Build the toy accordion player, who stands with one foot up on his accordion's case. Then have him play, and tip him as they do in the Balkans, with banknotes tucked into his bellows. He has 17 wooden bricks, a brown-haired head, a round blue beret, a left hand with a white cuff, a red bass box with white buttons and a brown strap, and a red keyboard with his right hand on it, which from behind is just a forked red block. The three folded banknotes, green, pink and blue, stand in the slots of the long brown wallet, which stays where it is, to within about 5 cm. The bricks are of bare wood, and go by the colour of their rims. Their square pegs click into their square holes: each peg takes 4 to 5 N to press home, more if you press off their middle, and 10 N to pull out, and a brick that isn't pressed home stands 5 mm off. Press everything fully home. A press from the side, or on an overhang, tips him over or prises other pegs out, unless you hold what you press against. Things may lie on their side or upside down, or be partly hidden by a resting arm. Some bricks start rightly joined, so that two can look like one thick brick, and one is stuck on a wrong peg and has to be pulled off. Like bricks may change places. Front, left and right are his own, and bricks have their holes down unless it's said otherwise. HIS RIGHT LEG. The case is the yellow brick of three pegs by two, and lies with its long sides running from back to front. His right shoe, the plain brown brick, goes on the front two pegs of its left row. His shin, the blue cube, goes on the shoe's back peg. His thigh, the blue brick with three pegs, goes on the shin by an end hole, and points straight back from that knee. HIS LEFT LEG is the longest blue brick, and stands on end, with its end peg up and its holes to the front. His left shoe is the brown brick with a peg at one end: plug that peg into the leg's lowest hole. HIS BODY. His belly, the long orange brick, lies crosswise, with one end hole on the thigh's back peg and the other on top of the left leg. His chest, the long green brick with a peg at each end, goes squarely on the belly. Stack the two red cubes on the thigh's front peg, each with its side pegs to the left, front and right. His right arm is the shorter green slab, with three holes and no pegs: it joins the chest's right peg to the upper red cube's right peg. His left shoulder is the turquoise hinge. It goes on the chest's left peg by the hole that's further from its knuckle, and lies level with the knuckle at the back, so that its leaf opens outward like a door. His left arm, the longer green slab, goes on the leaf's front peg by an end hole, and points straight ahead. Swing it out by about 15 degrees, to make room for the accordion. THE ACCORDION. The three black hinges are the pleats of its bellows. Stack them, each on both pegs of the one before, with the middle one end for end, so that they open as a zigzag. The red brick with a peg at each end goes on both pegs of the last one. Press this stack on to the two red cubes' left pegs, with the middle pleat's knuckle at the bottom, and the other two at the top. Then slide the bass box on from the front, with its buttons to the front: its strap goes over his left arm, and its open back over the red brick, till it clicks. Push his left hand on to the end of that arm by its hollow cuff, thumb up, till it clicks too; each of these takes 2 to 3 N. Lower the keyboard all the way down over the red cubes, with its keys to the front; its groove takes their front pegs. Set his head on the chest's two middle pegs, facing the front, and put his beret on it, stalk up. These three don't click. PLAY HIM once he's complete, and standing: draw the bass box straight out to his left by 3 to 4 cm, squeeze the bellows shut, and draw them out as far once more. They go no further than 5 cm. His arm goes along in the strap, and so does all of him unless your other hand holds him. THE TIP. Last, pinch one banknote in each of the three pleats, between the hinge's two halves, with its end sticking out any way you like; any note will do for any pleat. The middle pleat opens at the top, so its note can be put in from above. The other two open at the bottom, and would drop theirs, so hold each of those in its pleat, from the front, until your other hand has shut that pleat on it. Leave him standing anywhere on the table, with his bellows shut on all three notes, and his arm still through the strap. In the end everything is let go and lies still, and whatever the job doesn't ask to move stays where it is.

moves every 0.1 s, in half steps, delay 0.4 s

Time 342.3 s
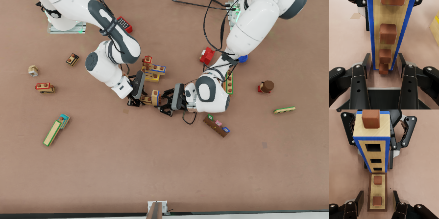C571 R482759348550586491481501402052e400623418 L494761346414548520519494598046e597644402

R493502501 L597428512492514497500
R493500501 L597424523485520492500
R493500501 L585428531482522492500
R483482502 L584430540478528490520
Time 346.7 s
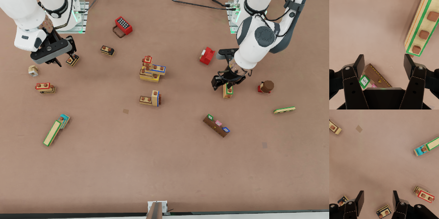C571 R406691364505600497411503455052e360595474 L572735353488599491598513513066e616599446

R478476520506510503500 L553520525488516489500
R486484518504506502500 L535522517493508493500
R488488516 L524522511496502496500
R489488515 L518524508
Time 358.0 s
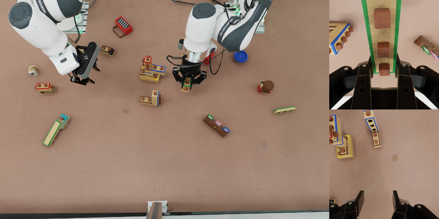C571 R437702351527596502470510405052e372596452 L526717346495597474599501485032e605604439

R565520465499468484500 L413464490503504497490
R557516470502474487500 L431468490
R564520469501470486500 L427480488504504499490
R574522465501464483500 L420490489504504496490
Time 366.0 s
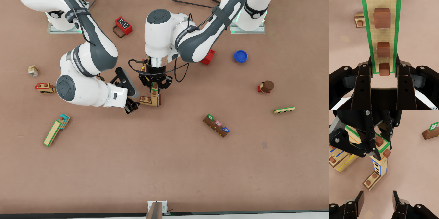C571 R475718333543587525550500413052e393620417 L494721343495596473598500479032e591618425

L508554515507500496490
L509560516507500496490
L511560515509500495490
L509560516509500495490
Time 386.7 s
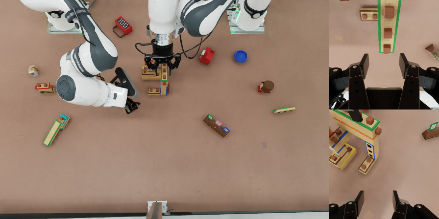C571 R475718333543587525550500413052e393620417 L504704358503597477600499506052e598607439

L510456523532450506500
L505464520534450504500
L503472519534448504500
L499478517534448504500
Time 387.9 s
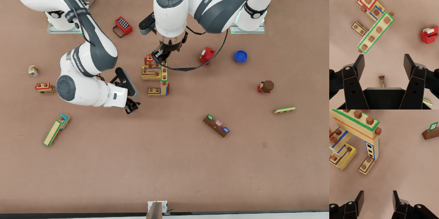C571 R475718333543587525550500413052e393620417 L511686366504598521570483569066e597610432

L498492515534450499500
L499494517536450498500
L499494517536450498500
L499496517536452495500
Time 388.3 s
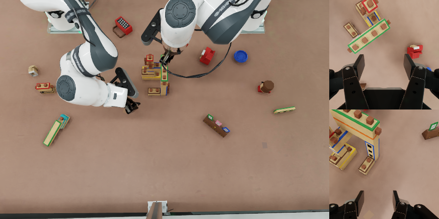C571 R475718333543587525550500413052e393620417 L512685368499594535550470581066e597613428

L501496516536452495500
L501496516536452495500
L501496516536452495500
L502498517536450495500
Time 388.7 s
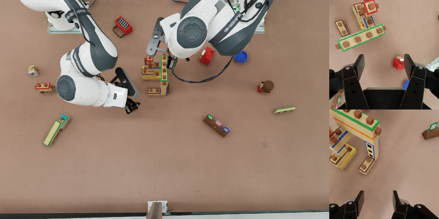C571 R475718333543587525550500413052e393620417 L513686369493588547528456586066e598615425

L503500519537452493500
L506502522537452493500
L507502523540452493500
L507502523540452493500
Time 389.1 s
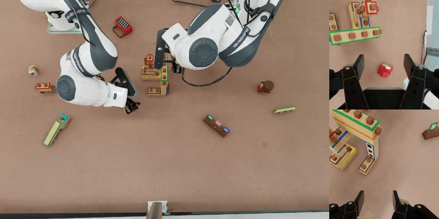C571 R475718333543587525550500413052e393620417 L514687370485581557506443582066e599616422

L507502523539452492500
L507502523539452492500
L506502522539452492500
L506502522539452492500
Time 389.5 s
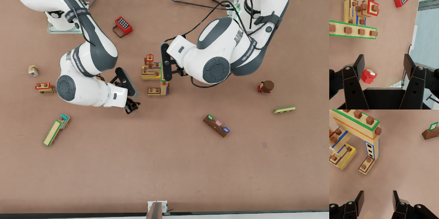C571 R475719333543587525550500413052e393620417 L515689371475571565484430570066e601617420

L506502519537452491500
L506502519536450492500
L508500517536450492500
L509500519537450491500
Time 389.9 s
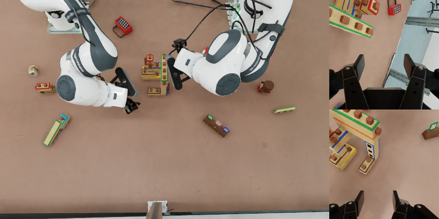C571 R475719333543587525550500413052e393620417 L516691373465561571467421551066e604617419

R512494519491490505500 L510500520536450489500
R523486541484480509500 L510500520536450489500
R536476564477468513500 L510502520537452491500
R545464586474462516500 L512502519539452489500
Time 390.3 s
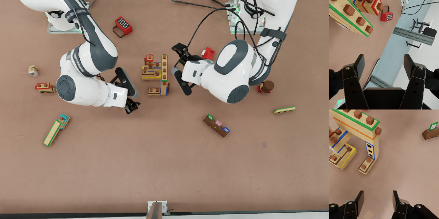C571 R475719333543587525550500413052e393619417 L517694374453549573453416527066e606616419

R527466575480470510500 L509498516529462493500
R519466580478470512500 L509500513529462493500
R509470581477466513500 L508500515530460492500
R498478566481474512500 L506496513524466494500
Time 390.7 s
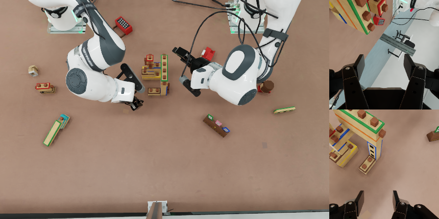C571 R481718338535591522560496420052e395618420 L518696376442539571445417501066e609615420

R506476575480470510500 L509502513526464493500
R509474581477466513500 L511504512530460492500
R502478568481472512500 L508500509524466494500
R508474577480470513500 L512504511527464494500
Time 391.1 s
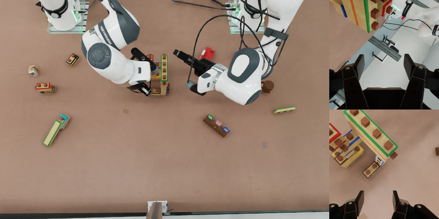C571 R487713347526595516572492431052e397614427 L519699377434532568443420481066e610614421

R512472581477466513500 L512508511531462493500
R502478565482474510500 L511504509524466494500
R508476574481472512500 L512510511529466493500
R508474577477468513500 L514512509531462493500
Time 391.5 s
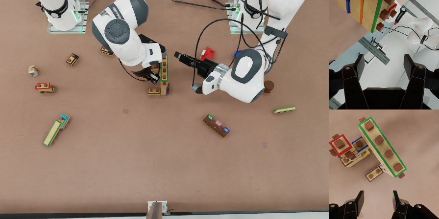C571 R492710355518598509582490444052e398611432 L520701378427526563443426464066e612613421

R501480561481476512500 L511506506527468494500
R508476574480474513500 L514514509529464493500
R509474578477470513500 L512518508533462492500
R500478562482476510500 L511512506527468494500
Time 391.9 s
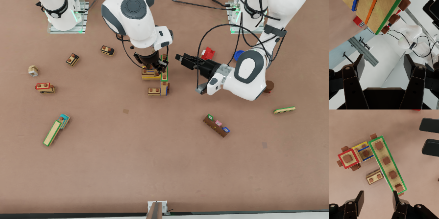C571 R496707363511599500591490459052e398609437 L520705378420519556447434447066e613612421

R505478571481472512500 L514518509530466494500
R506478573477468516500 L514524506534462493500
R511498574472464517500 L514536506540458493500
R515518576472464517500 L515546508544456495500
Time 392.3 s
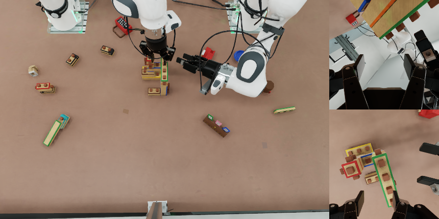C571 R502704373506599491596492474052e399607442 L521709379414514548453444432066e614612421

R502542552482474513500 L514556509545456497500
R490558525490484509500 L511564506547456495500
R482560501496492504500 L507572505548456497500
R481556488 L501576504548456500500
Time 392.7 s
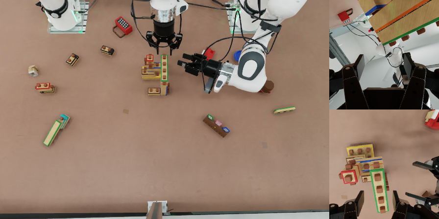C571 R507702382501598478600497492052e400606446 L521714380407508537463458417066e614613421

R482540489 L491576505545458499500
R483522494 L486572505541464501500
R483508499 L484560503535470500500
R484502501 L479540500526476498500
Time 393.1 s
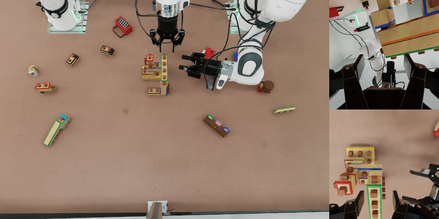C571 R508710385500597474600500499052e402607447 L522723381402503520480478404066e614616417

R483500502 L478524496517482498500
R483502502 L478510496511486498500
R483502502 L479504495509490498500
R483502502 L483504494507490496500
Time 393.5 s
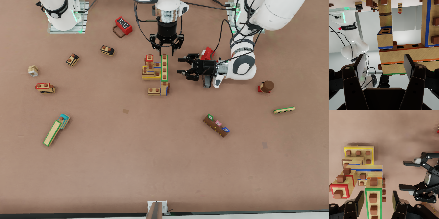C571 R508713384500597474600500499052e403608446 L518733382400499507493494400066e612621412

R483502502 L485504492507492496500
R483502502 L483506494506492495500
R484500503 L481506493504492496500
R487500504 L479506495504494496500
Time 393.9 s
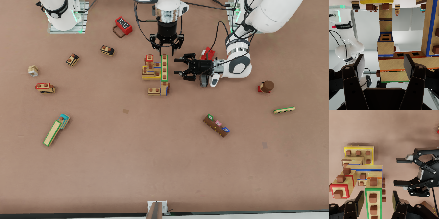C571 R508713384500597474600500499052e403608446 L515734383400498504496497400066e611623411

R488496505 L482506498504494496500
R490494504 L487508495504494496500
R490492504 L493508495504492496500
R490492504 L496506496504492496500
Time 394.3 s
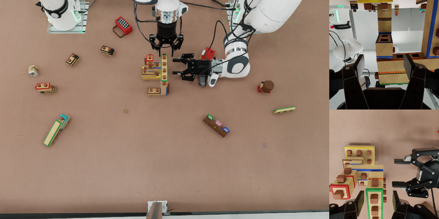C571 R507714383500597474600500499052e403608446 L513734382400498503497498400066e611623411

R491492505 L496506496504494496500
R491492505 L497506497504494496500
R493494504 L497506497504494496500
R493494504 L496506498504494496500
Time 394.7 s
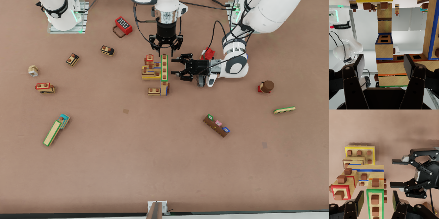C571 R507714383500597474600500499052e403608446 L512734382400498503497498400066e610624410

R493494504 L496506498504494496500
R493494504 L496506498504494496500
R493494504 L497506497504494496500
R493494504 L497506497504494496500
R493496504 L499504499504494496500
R496496504 L499502499504494496500
L500502500506494497500
L500502500506496497500
L503502500503496497500
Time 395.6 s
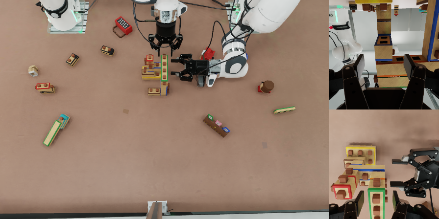C571 R506713384500596474600500499052e402607446 L511735382400499503497498400066e610624410

L503502500503496497500
hold
hold
hold
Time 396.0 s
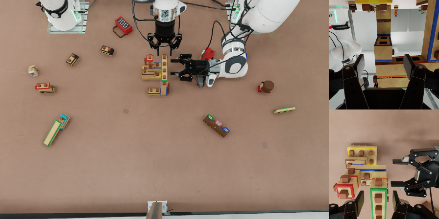C571 R505712384500596473600500499052e401607447 L511735382400499503497499400066e610624410

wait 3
L504498502
L506496503
L506496500
L506494500
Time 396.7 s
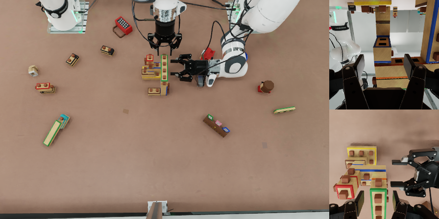C571 R505712384500596474600500499052e401607447 L511735382400500501499499400066e610624410

L504494499
L504494499
R500514494503500500500 L493494501
R499528490506500500500 L482496501
R499536487507500502500 L472496501
R502540487508500500500 L467496500
R505534493508498500500 L470498497
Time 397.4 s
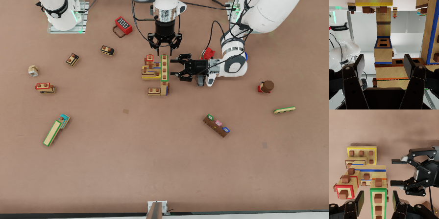C571 R505712384500596474600500499052e402607446 L511736382400500501499500400066e610624411

R507524496508498500500 L473500494
R510518499507496499500 L473502494
R510514499507496499500 L473504494
R511508501507496499500 L471506494
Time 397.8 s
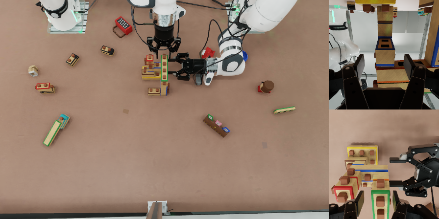C571 R504717382499597475600501498052e402608445 L507735383400500500500501400066e609623411

R510506502507496499500 L471506494
R510504502507496499500 L476506495
R511502503507496499500 L481506493
R510504505507496499500 L486506494
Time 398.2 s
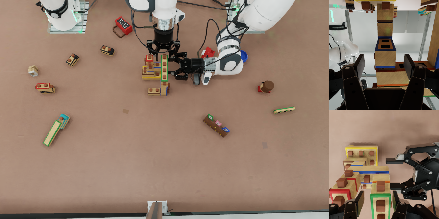C571 R504719381499597476600501498052e403609444 L505734383400500500500501400066e608624411

R510504505507496499500 L489506494
R510504505507496499500 L490506492
R510504505507496499500 L490506492
R510504505507496499500 L490506492
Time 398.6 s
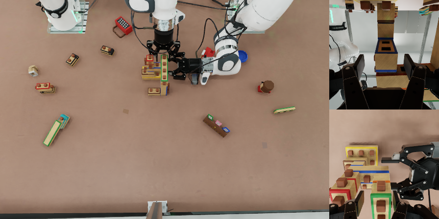C571 R504720381499597476600501498052e403609443 L503735383400500500500501400066e608624411

R510502505506498500500 L490506492
R508500500 L490506492
R507500499 L490504495
R506500500 L493504498
R506500500 L497504500
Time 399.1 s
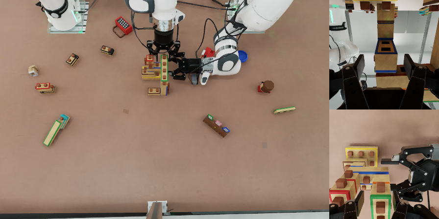C571 R504720381499597478600500499052e403609443 L503735383400500500500501400066e607624411

R504498502
R504498502
R503498500
R503498500
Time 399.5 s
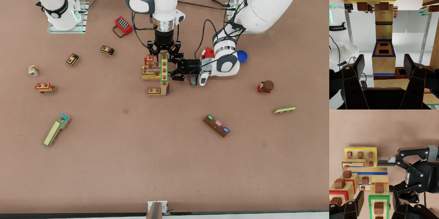C571 R505720381500598478600500499052e404609443 L501735382400500501499500400066e607625410

R503498500
R503498500
R503498500
hold
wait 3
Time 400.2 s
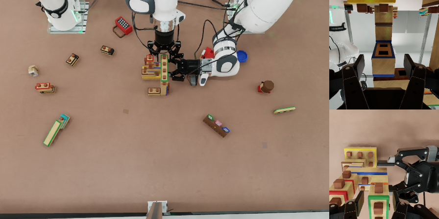C571 R505720381500598478600500499052e404609443 L502736382400500501499500400066e607625410

hold
R499500501500500500460 L500500500500500500460
R500500500500500500460 L500502500500500500460
R500500500500500500460 L500502500500500500460
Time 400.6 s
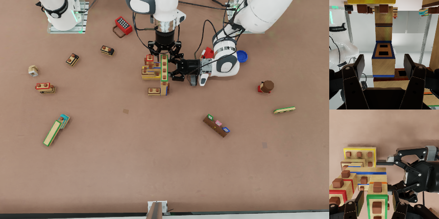C571 R505720381499598478600500499052e404610443 L502736382400500501499500400066e607625410

R500500500500500500468 L500502500500500500460
R500500500500500500468 L500502500500500500465
R500500500500500500468 L500500500500500500468
L500500500500500500468
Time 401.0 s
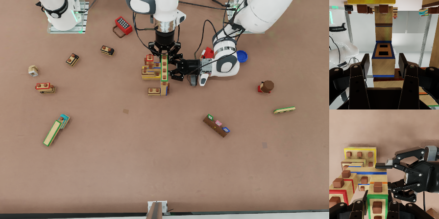C571 R505720381499598479600501499032e404610443 L502736382400500501499500400035e607625410

R500508503497500500490 L499494499499500501468
R497516506494500500490 L499490499
R495522507493500501490 L497484497498500504490
R494528508490502501490 L496478496
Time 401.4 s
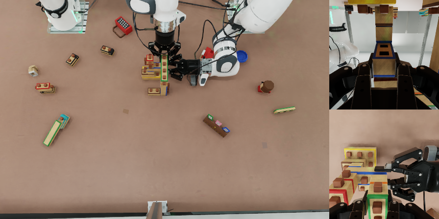C571 R505720381499598479600501499032e404610443 L502736382400500501499500400032e607625410

R494530508490502501490 L496478496
R492534510493502501490 L494472497498500507490
R492538510493502501490 L493466495498500507490
R490542509 L492460494497500508490
R488548511496502501490 L492454494498500510490
R488546511 L492454494498500510490
R488546511 L492454494498500510490
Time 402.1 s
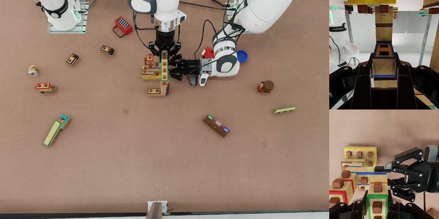C571 R505720381498597477600501499032e405610443 L502736382400500501499500400032e607625410

R488546511 L492454494498500510490
R488546511 L492454494498500510490
R490546509 L492454494498500510490
R490546509 L492454494498500510490
R490546509 L492454494498500510490
R490546509 L492454494498500510490
R491544511 L493460495497500508490
R489544512 L493460495498500507490
R491546514 L494462497498500507490
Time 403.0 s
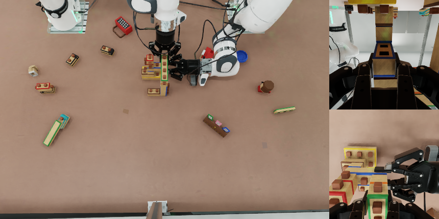C571 R505721381498597477600502499032e405610443 L501735382400499501499500400032e607625410

R491550517 L493466498498500507490
R491552517 L494468500498500507490
R491552517 L493468501498500507490
R491552517 L493468501498500507490
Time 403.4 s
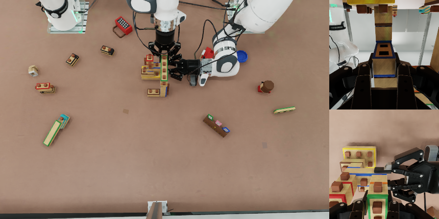C571 R505720380498597476600501499032e404610443 L501734381400499500500500400032e607625410

R489556518 L493464501500500508490
R489560518 L492460500500500508490
R489562521 L492458500498500510490
R489566521 L492454500498500510490
R489566521 L492454500498500510490
R489566521 L492454500498502510490
R489566521 L492454500498502510490
R489566521 L492454500498502510490
R489566521 L492454500498502510490
R489566521 L492454500498502510490
R488568522 L490456501498502510490
R488570522 L491460502500502508490
R489572524 L491460502500502508490
R489572524 L490462504500502508490
R490562522 L494474505500502506490
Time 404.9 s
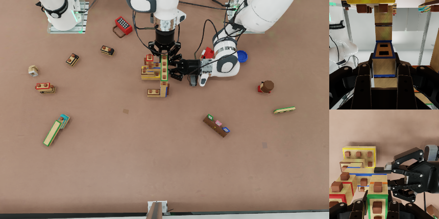C571 R505719380499597475600501499032e404609443 L501733381400498500500499400032e607625410

R492554521 L495484507500502503490
R493552519 L495486507
R494546517499502501490 L497494508500502500490
R494540517 L500500508
R495536515497502500490 L500506508
R495534515 L501508510500502497490
R496528514 L501514510
R498524513496502498490 L502520511502500496490
R499520511 L502524511
R499520511 L502524511
R499520511 L502524511
R499520511 L502524511
R499520511 L502524511
R499522511 L502524511
R499520511 L502524511
R499520511 L502524511
R499520511 L504524510
R500520508 L502522509
R500518506 L503522503
R500516503 L501520501
R500516503 L503518500
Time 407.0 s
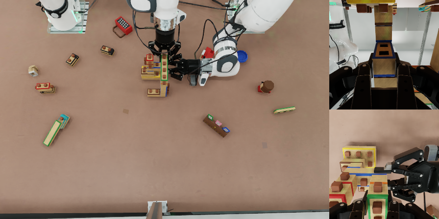C571 R505719381499597475600501499032e404609443 L501733382400498500500500400032e607625410

R500516503 L503518500
R499518501 L503520500
R500520503 L503522500
R500522503 L503524500
R499522501 L503526500
R499524501 L503526500
R500522500494500497490 L503526497
R500520500494500497490 L503524497
R499520499494502497490 L503522497
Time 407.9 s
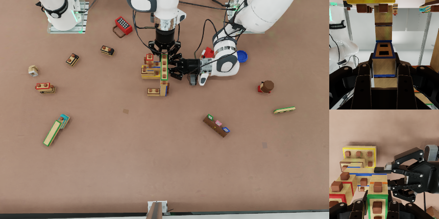C571 R505720381498597476600502499032e404609443 L501734382400498500500500400032e607625410

R499518499494502497490 L503522497
R499518499494502497490 L504522496
R499518499494502497490 L503522494
R499518499494502497490 L504522496
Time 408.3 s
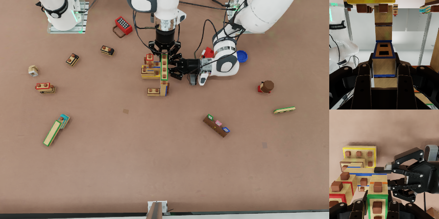C571 R505720382498597476600502499032e404610443 L501735383400498500500500400032e607626410

R499518499494502497490 L503522494
R499516499494500497490 L503520494
R499514496494500497490 L503518494
R499514496494500497490 L503518494
R499514496494500497490 L502516493
R499512496494500497490 L502520493
R499510496494500497490 L502522493
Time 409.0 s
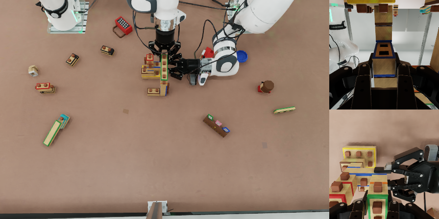C571 R505721382498597476600501499032e404610443 L501735383400498500500500400032e607626409

R499508496494500497490 L502526493
R499506496494500497490 L502530493
R499506496494500497490 L502530493
R499506496494500497490 L502532493
R499506496494500497490 L502532493
R499506496494500497490 L502532493
R499506496494500497490 L502532493
R499506496494500497490 L502532493
R499506496494500497490 L503532494
R499504496494500497490 L503532494
R502504496494500497490 L504530496500500494490
R500502497 L506530497502500493490
L506528497502500493490
L506528497502500493490
